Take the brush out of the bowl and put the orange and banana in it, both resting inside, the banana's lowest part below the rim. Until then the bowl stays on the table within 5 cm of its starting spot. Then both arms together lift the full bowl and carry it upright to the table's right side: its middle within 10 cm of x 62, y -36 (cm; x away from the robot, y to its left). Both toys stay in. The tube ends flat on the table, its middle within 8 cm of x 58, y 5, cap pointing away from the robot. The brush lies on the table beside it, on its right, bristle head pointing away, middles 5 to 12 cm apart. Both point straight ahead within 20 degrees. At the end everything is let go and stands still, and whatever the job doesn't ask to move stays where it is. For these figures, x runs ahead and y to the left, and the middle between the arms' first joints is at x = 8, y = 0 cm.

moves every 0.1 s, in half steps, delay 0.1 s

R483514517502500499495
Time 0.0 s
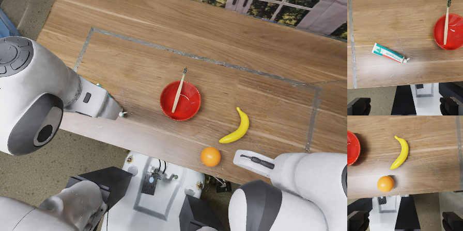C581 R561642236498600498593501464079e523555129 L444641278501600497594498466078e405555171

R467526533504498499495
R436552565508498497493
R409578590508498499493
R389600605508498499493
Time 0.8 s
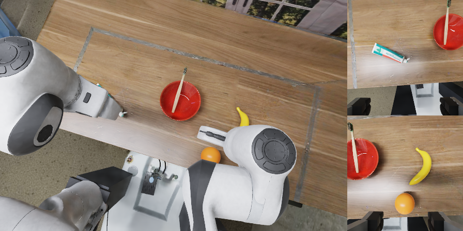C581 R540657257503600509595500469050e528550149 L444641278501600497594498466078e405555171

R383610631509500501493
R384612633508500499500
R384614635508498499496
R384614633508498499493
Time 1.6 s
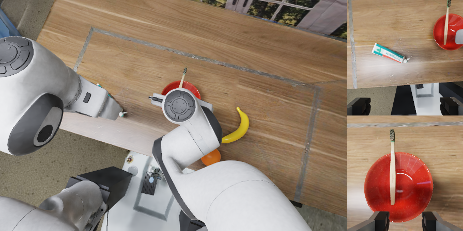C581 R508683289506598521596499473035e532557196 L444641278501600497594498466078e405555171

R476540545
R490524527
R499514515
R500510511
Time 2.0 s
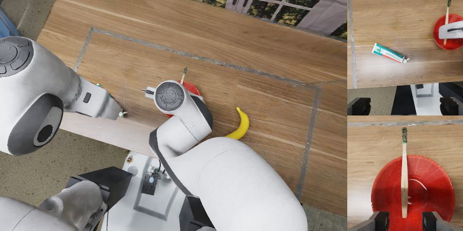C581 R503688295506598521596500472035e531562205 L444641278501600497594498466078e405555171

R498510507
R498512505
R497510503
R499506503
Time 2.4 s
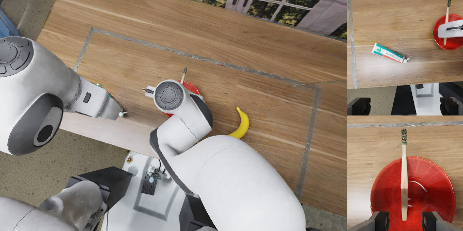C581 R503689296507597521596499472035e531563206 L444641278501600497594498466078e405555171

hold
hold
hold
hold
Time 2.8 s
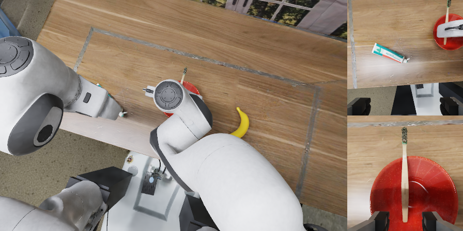C581 R503689296507597521596500471035e530563207 L444641278501600497594498466078e405555171

hold
R504516511
R507536525
R509560537
R508580546
R506586540
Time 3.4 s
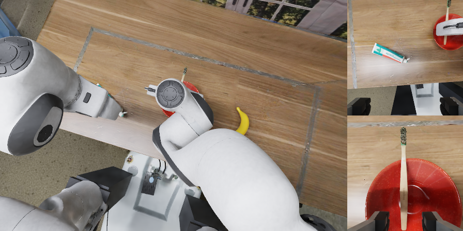C581 R504693299507597522596499472035e530566210 L444641278501600497594498466078e405555171

R502584535
R499566526
R497550522
R495526517
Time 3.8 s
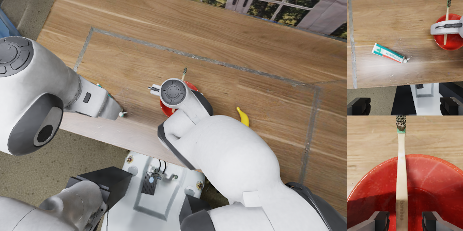C581 R506705302507598521596499472035e530573219 L444641278501600497594498466078e405555171

R496510514
R497502510503500501495
R498498507503500501495
R499498504502500499493
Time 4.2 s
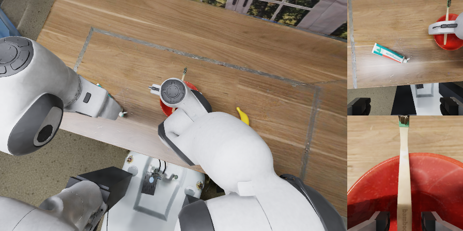C581 R505707304506598521596500472029e529576221 L444641278501600497594498466078e405555171

R499500503500500500493
R499500503500500500493
R499500503500500500493
R500500500500500500494
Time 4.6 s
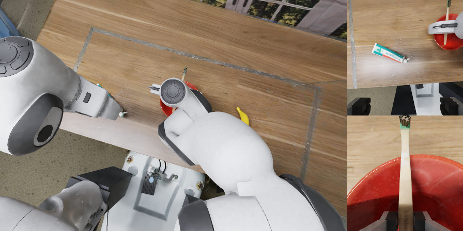C581 R505707304507597522596500472016e529576221 L444641278501600497594498466078e405555171

R500500500500500500495
R500500500500500500495
R500500500500500500495
R500500500500500500495
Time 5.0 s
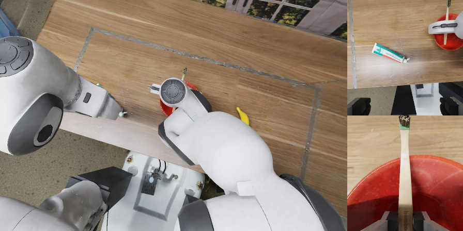C581 R505707304506597522596500472014e529576221 L444641278501600497594498466078e405555171

R498478494500500500506
R497454491
R512418474497502503500
R528384458496502506500
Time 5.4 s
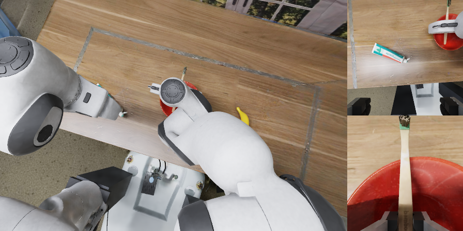C581 R505706305506597523596500472014e530575220 L444641278501600497594498466078e405555171

R580406438488502513500
R627440421483500519500
R659484409478498523500
R669512408477498525500
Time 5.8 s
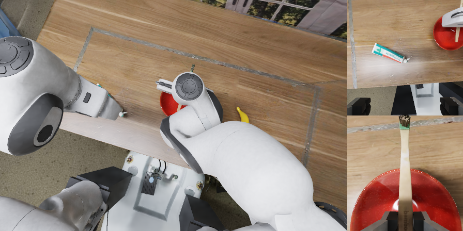C581 R514695302499598520595507469014e538568213 L444641278501600497594498466078e405555171

R660528413480498526500
R645534419480496528500
R589558441485496522500
R539580461489494517500
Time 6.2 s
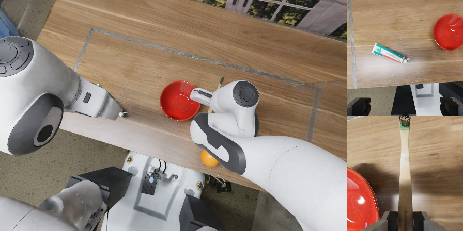C581 R541699292488599511593515466014e554567208 L444641278501600497594498466078e405555171

R492582477491494512500
R472572493497494510500
R475554502499494504500
R485540505501494502500
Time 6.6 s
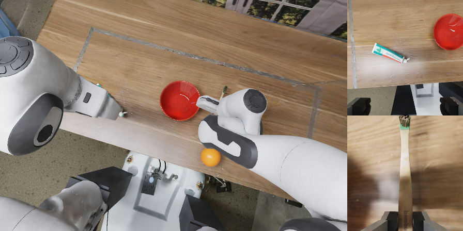C581 R544709287483598507592518465014e560572211 L444641278501600497594498466078e405555171

R493522505
R497510503
hold
hold
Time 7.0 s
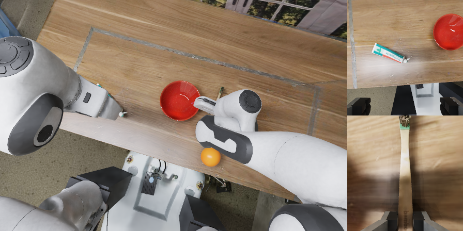C581 R542714288482598506592519466014e560576215 L444641278501600497594498466078e405555171

hold
hold
hold
R499500498500498500516
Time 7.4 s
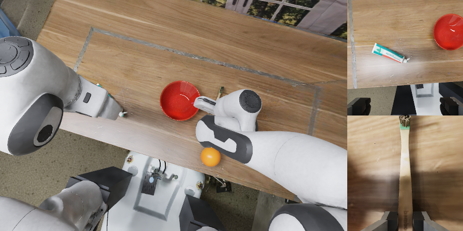C581 R542714288482598506592519467014e560576215 L444641278501600497594498466078e405555171

R499500498500498500516
R499500498500500500511
hold
hold
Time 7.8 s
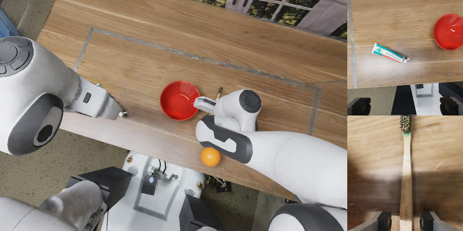C581 R542714288482598506593519468029e560576215 L444641278501600497594498466078e405555171

hold
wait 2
R503478497
R509454495
R513414483500500500540
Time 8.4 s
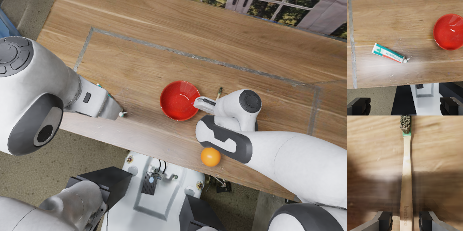C581 R542714288482598507593519468028e560575214 L444641278501600497594498466078e405555171

R518376466497500499540
R512376413493500492536
R501390366490500484515
R488420324489498481505
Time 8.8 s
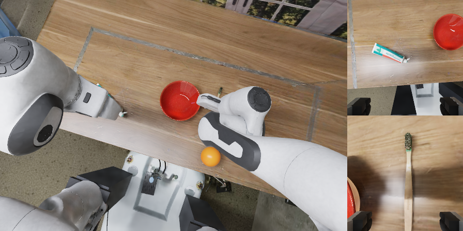C581 R543701287482598508593519467075e558568206 L444641278501600497594498466078e405555171

R480444301486498478500
R482458300487500475500
R488466307491500474500
R497470337494502477500
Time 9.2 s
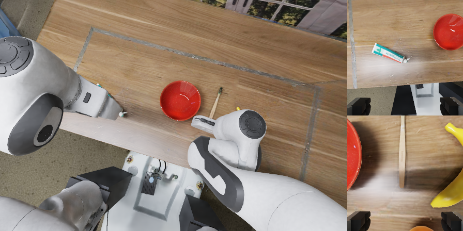C581 R539694264489599502594511468077e545556191 L444641278501600497594498466078e405555171

R502474363496500478500
R508478410498500482500
R510482445500500487500
R508488469501500491500
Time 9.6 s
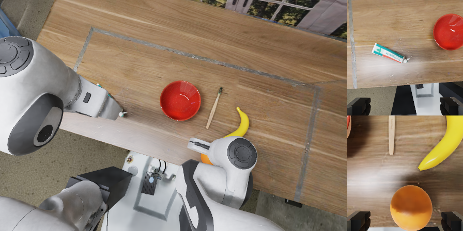C581 R537692247497600500595503467077e532551179 L444641278501600497594498466078e405555171

R508492480
R505496483
R503498484
R502498487
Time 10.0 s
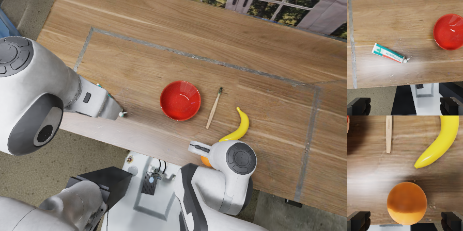C581 R538691245499600501595501467077e529550176 L444641278501600497594498466078e405555171

R501498491
R502498495
hold
hold
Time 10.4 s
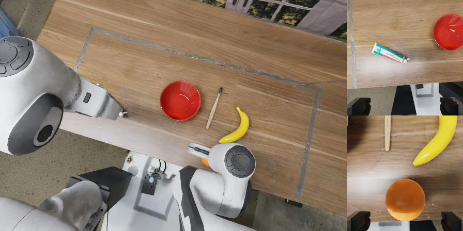C581 R538691243500600501595500468077e528550174 L444641278501600497594498466078e405555171

hold
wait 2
R499524503
R497548503
R495568504
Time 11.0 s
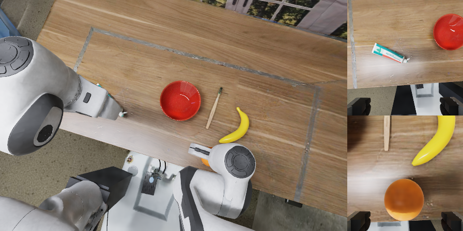C581 R539691243502600501595499468077e529550175 L444641278501600497594498466078e405555171

R489584504500504506500
R484580503500506511500e620540604
R486570507498508513500e597540595
R485552512498506511500
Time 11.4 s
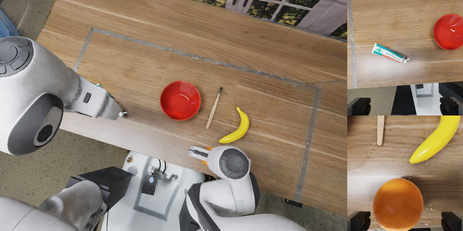C581 R540699242504600501595497469077e540552184 L444641278501600497594498466078e405555171

R485534516498504507500
R485520518501504504495
R488512515501504502495
R489510512501502502493
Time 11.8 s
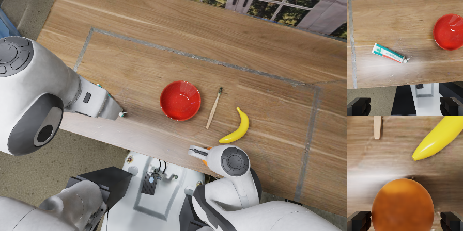C581 R539703242501600500595499468071e546555190 L444641278501600497594498466078e405555171

R493510509501502502493
R494510508501502502493
R496508506501502502493
R497508503499502503493
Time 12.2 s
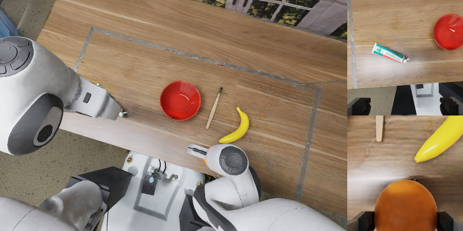C581 R538703243501600501595499468063e546555190 L444641278501600497594498466078e405555171

R496508501499502503495
R496508501499500503495
R496484499499500503506
R496462499
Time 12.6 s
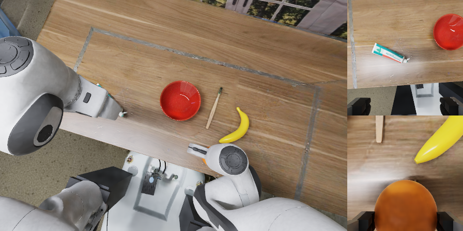C581 R538703244501600501594500467063e545555190 L444641278501600497594498466078e405555171

R491424512
R497390516
R488382543497494491500e345466386
R469380575498494488500e375476411
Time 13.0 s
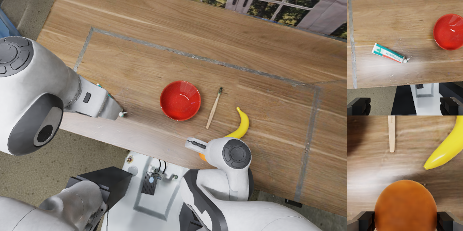C581 R535697249495600501593505464063e541553186 L444641278501600497594498466078e405555171

R452398609499494490500
R444430622497496492500
R443468626
R443494633494502502500
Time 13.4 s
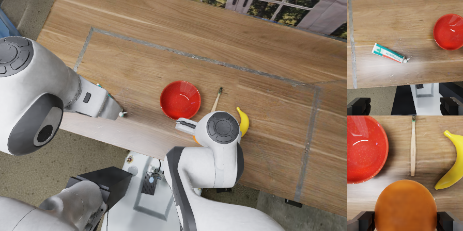C581 R527681265502600503595499468063e532551181 L444641278501600497594498466078e405555171

R440516640492502507500
R433528647491504510500
R432538643490502508500
R431542641489502506500
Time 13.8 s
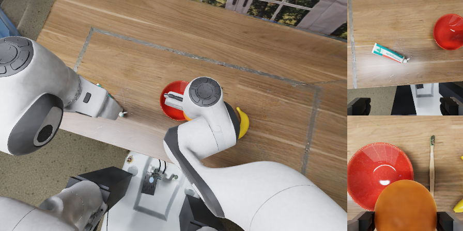C581 R518681286502600504595500468063e545558196 L444641278501600497594498466078e405555171

R442538618491502503500
R453532600492500501500
R472518565
R486504539
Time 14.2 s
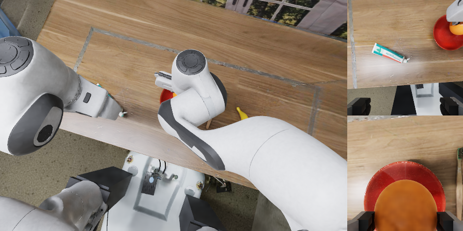C581 R509687302499600502594502467063e550569212 L444641278501600497594498466078e405555171

R496492518
R501486508
R501484504
R497488499
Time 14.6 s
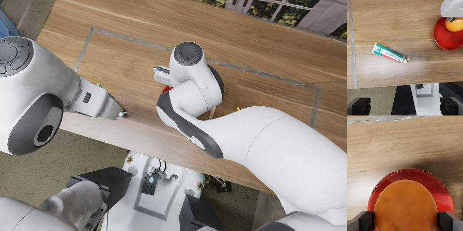C581 R508688306499600500594501467063e550573216 L444641278501600497594498466078e405555171

R498492494
R498494494
R500496494
R502496495
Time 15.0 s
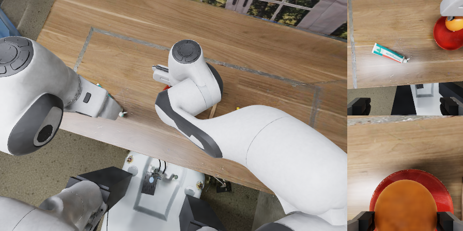C581 R508687306500600500594500467063e550573216 L444641278501600497594498466078e405555171

R504496494
R504498494
R504498494
R504498494
R502500495
R502500495
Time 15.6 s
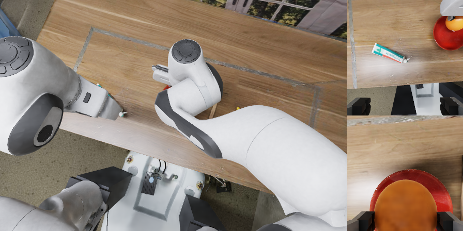C581 R508687306500600500595500467063e550572215 L444641278501600497594498466078e405555171

R501500496
hold
hold
hold
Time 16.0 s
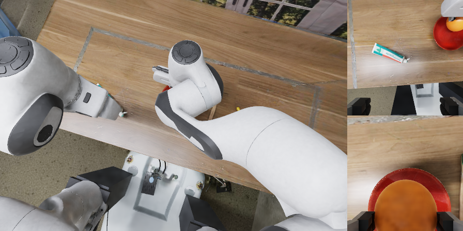C581 R508687305500600500595500467063e550572215 L444641278501600497594498466078e405555171

hold
R498518501
R498536501
R499558503
R498576507
R495582510
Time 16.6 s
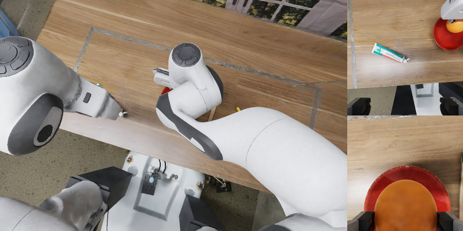C581 R509690304501600499595499468063e550573216 L444641278501600497594498466078e405555171

R491580512
R488564513
R489550517
R490534519
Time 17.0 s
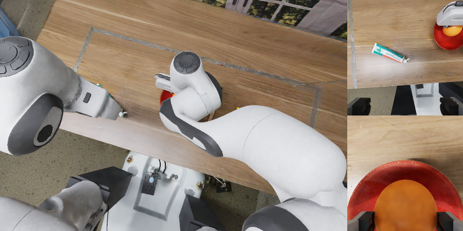C581 R509698303501600498595499468063e551576219 L444641278501600497594498466078e405555171

R491524522
R491520522504502501516
R491518522504502501516
R491518522504502501511
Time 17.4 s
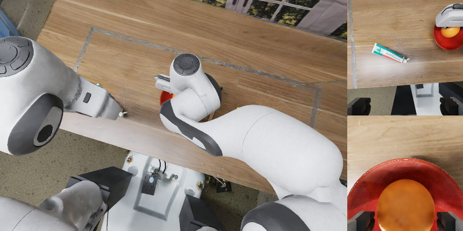C581 R509700303500600499595499468073e551577220 L444641278501600497594498466078e405555171

R493518522
R493518517
R494514513
R496484508
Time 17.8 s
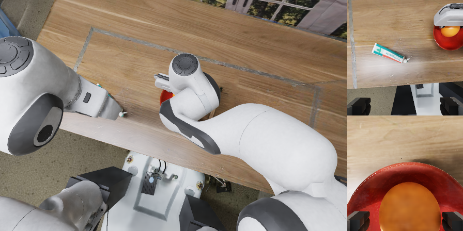C581 R508701305500600500595500467078e550578221 L444641278501600497594498466078e405555171

R499452504
R512418498500520500495
R525392487498538501495
R544410474496564499493
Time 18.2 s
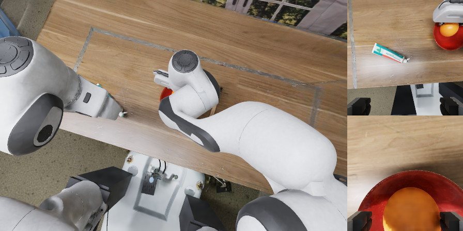C581 R508698308499600502593502463071e550578221 L444641278501600497594498466078e405555171

R557440463493580498495
R563472450493590498495
R563494446491594499500
R564500447494598500500
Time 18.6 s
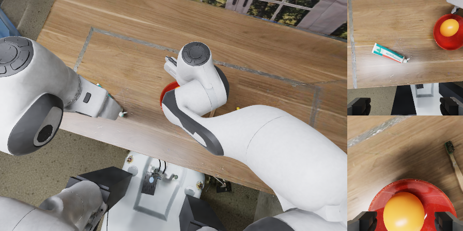C581 R515691308500600502572502430062e549573216 L444641278501600497594498466078e405555171

R559500451496598501500
R556496455498598501500
R552494456498598501500e469464466
R552492456498598501500e465464466
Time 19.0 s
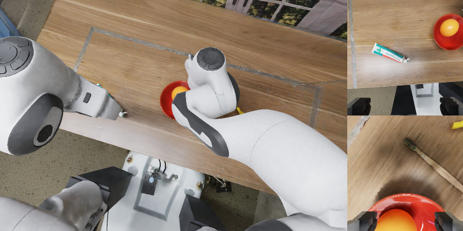C581 R524694305500600500530500404062e549571215 L444641278501600497594498466078e405555171

R550490457500600500500
R550490457500600500500
R550490457500600500500
R550492457500598500500e408468473
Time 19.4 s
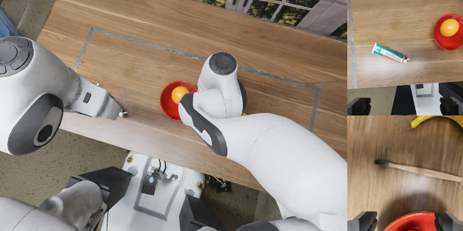C581 R533696302501600500480500402062e544570214 L444641278501600497594498466078e405555171

R547490458500596500500
R533486463501584502500
R522484467503572503500e390486478
R513484470503550503500
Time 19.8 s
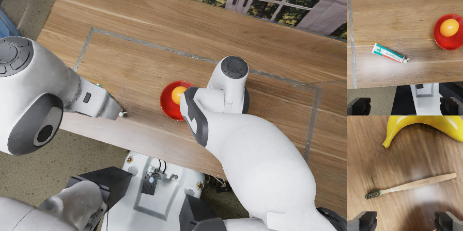C581 R541697300502600499441500419062e531569214 L444641278501600497594498466078e405555171

R505490473501530504500
R501498474499516504500
R501504474498512507500
R499504475498510507500
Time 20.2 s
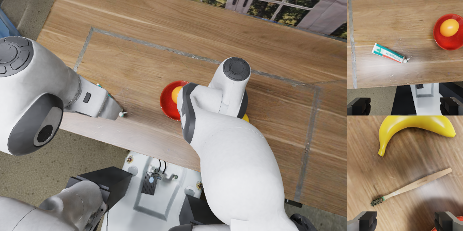C581 R542695299503600501431503428062e523568212 L444641278501600497594498466078e405555171

R498504477498508507500
R497502480498504505500
R495498487
R495494491
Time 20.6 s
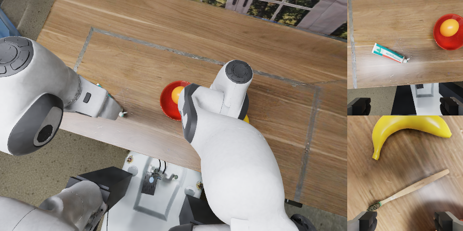C581 R542696297501600499428501431062e523568212 L444641278501600497594498466078e405555171

R496492495
R497490497
R499492498
R499494498
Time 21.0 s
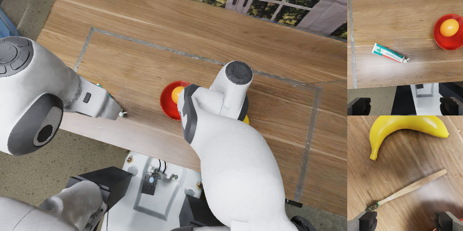C581 R542696297501600500428500431062e523568211 L444641278501600497594498466078e405555171

hold
hold
hold
hold
